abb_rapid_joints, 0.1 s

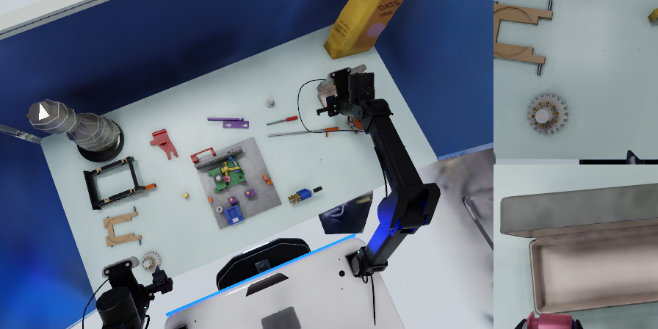R joints -15 121 95 -38 -5 -8, 497 -424 70, 45 -5 -89, -11 -99 0, 28. L joints -9 56 61 -66 -4 -9, 230 272 194, 47 -1 -88, -2 -100 0, 79. Camera 284 -35 968, 14 -6 -99, -37 -93 0
T_ROB_R: MoveAbsJ [-14.6,120.7,95.2,-37.8,-4.6,-7.8], vmax, fine, tool0;
T_ROB_R: g_MoveTo 27.5;
T_ROB_L: MoveAbsJ [-9.4,56.1,60.7,-65.6,-4.3,-8.8], vmax, fine, tool0;
T_ROB_L: g_MoveTo 78.6;

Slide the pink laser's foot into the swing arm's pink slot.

T_ROB_R: MoveAbsJ [-9.4,116.0,91.4,-36.6,0.5,2.9], vmax, fine, tool0;
T_ROB_R: g_MoveTo 0.0;
T_ROB_L: g_MoveTo 78.7;
